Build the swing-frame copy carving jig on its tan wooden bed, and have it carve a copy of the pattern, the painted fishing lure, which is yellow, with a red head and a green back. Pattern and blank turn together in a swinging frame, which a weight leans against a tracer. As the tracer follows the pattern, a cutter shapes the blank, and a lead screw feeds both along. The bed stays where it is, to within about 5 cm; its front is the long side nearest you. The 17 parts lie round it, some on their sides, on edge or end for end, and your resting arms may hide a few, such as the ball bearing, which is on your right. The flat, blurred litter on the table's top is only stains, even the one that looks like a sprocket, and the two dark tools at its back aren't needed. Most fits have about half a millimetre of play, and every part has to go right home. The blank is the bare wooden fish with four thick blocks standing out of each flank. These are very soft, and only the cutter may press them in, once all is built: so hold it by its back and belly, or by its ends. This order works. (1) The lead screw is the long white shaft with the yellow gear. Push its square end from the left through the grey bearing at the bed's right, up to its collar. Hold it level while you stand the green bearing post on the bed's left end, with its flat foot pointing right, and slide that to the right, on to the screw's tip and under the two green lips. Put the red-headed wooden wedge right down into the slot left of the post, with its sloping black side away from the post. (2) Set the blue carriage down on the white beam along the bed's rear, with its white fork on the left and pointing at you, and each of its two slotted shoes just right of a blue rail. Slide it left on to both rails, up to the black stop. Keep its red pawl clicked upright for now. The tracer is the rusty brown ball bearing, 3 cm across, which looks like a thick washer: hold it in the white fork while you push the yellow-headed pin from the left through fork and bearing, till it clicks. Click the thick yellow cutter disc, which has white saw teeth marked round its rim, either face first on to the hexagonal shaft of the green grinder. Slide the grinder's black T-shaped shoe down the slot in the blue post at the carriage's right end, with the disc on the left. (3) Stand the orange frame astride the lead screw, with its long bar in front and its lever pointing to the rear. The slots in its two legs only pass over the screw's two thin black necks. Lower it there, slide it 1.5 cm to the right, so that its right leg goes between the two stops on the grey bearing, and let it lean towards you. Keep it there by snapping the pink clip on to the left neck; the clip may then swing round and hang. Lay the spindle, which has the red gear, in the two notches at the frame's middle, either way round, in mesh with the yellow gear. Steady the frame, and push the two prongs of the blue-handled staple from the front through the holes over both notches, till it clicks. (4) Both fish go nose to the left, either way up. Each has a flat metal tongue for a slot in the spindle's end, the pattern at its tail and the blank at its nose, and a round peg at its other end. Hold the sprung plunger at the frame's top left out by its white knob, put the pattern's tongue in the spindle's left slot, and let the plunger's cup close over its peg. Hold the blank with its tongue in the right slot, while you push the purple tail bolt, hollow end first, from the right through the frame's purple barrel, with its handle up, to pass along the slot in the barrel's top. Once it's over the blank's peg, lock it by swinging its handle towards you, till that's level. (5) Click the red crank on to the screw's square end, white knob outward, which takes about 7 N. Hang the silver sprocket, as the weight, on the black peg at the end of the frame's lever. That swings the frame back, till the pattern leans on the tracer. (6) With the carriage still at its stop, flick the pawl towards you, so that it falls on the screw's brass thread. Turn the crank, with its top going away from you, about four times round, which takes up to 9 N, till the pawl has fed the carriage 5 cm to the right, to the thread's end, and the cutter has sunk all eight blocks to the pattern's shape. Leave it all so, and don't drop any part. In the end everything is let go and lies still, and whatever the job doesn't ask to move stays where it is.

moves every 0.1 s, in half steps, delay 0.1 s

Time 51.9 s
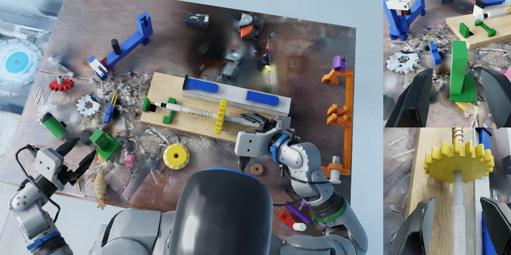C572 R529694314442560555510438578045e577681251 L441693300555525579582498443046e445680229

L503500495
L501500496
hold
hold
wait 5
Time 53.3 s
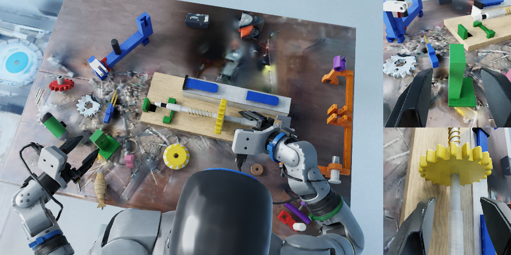C572 R527695316443559557511437577045e576682253 L443694302556525579581499442046e445680230

R488516512 L513510516
R489514510 L510508515
R493512507 L510506515
R491510507 L510506515
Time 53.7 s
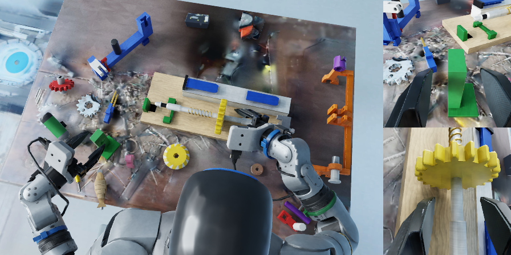C572 R525697318443559557512437577045e574683255 L446695305557525578581499441046e446681231

R491508505 L508506513
R489508506 L508504513
R491508505 L508504513
R491506505 L508504511
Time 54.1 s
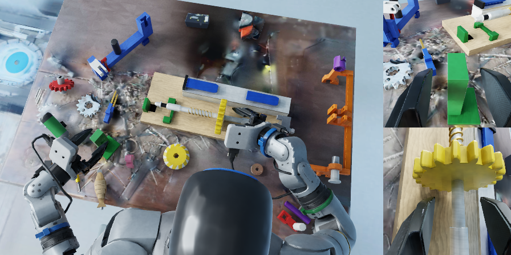C572 R524699319444559557512437577045e573683256 L447696307557525578581499441046e446682232

R492504503500498500460 L505504507500500502460
R494502501500498500460 L503502506500500502460
R496500501500498500470 L501502504500500502472
R496500501502498500487 L501500504500500502491
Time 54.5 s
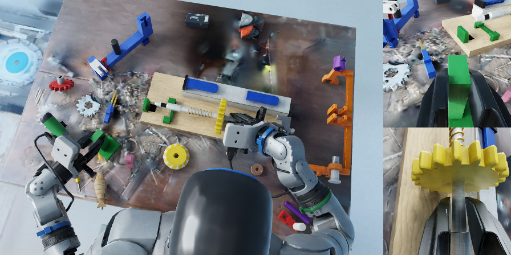C572 R524699320444559557512438577015e572684256 L448696307557526578581500441016e446682233

R496500499500498500487 L501500504500500500490
R496500501500498500487 L501500504500500500490
hold
hold
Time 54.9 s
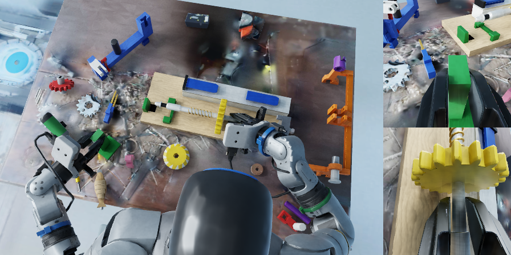C572 R524699320443559557512437577015e572684256 L448696308557526578581500441016e446682233

hold
hold
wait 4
R498498498 L500474500
R498498500501498504490 L500448500
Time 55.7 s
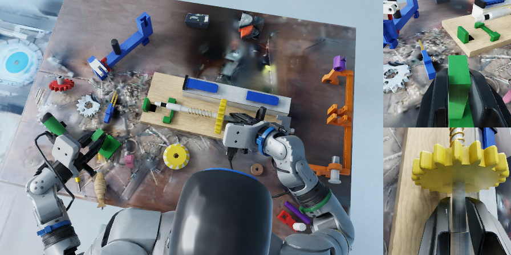C572 R524699320443559557512437577015e572684256 L448696308557526578581500441016e445682233

R498496500501498506490 L509424507502496500490
R500494500501498508490 L516416514502490500490
R500494500 L535434531502480498490
R500496502 L549454543502472498490
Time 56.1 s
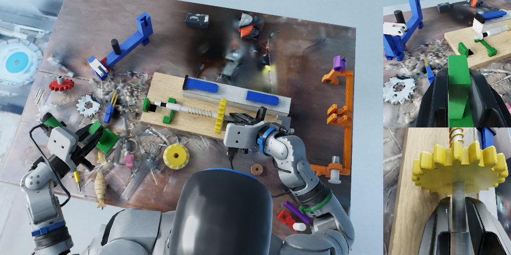C572 R523699320442558557513438577015e572684256 L449685310554527580583500444016e443679233

L546474537500476498490
L546488537498476498490
L542498536498474498490
L544500536498476500490
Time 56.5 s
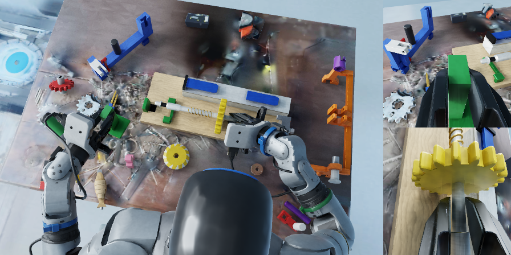C572 R523699320441558557513438577015e572684256 L456680317540527588591500459016e443680236

L531506519498484500490
L524512514498488498490
L521512515498488498490
L523510517500490498490
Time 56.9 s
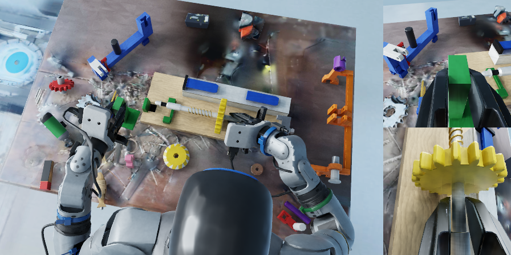C572 R523699320441557557514438577015e572684256 L461681322530527591595501469016e444684241

L520510513500490500490
L516510510500492498490e501504508
L514506510500494500490e497500509
L514504510502496498490
